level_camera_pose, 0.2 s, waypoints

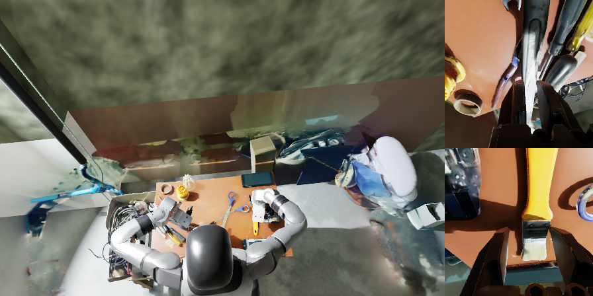R 129 1152 477, 2 96 27, -99 -1 10, 38. L -237 1093 392, -14 98 10, -47 3 -88, 11. Camera 1165, -2 83 56, 100 2 0
R532788369502596527401499510038 L441773348486598510453503412011

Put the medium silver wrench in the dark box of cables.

R532788369502596527401499510039 L441773348487598511453504412000
